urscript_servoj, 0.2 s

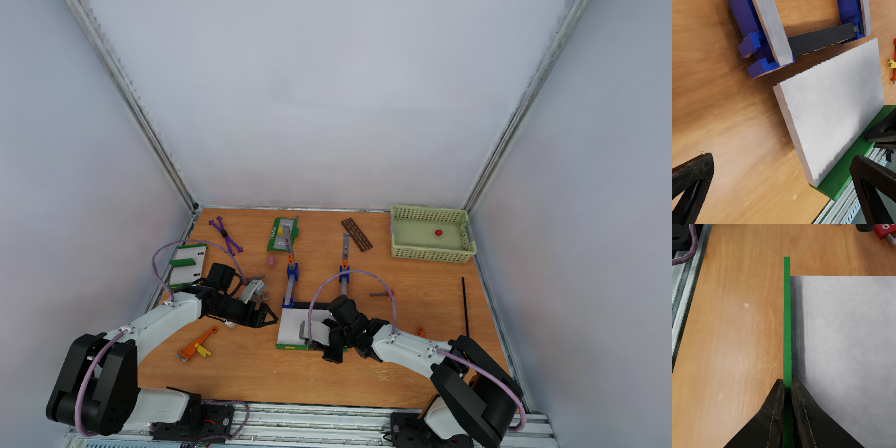R joints 47 88 40 -5 -30 -33, 176 9 67, -3 72 -69, 100 1 -3, 5. L joints -10 84 44 -37 39 3, 247 155 81, 7 -65 -76, -33 -73 60, 92. Camera -51 -64 895, 63 2 -77, 3 -100 0
servoj([0.8198, 1.5439, 0.6898, -0.0895, -0.5306, -0.5755]) # right
rq_move(241) # right
servoj([-0.1696, 1.4625, 0.7763, -0.6406, 0.6823, 0.0481]) # left
rq_move(1) # left

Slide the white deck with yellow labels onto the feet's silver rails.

servoj([0.8054, 1.5352, 0.7142, -0.0928, -0.5594, -0.5291]) # right
rq_move(255) # right
rq_move(0) # left
